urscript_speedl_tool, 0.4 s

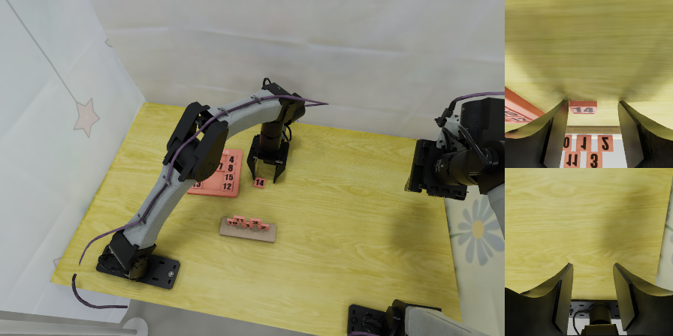R 355 570 276, 8 89 45, 98 2 -21, 45. L 36 770 410, -5 98 -21, 98 1 -21, 54. Camera 781, 0 87 49, 100 0 0

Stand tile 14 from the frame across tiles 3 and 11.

speedl(in_tool([0.000, 0.000, 0.000, 0.00, 0.00, 0.00]), a=5) # right
rq_move(120) # right
speedl(in_tool([0.000, 0.000, -0.001, 0.00, -0.01, 0.00]), a=5) # left
rq_move(96) # left
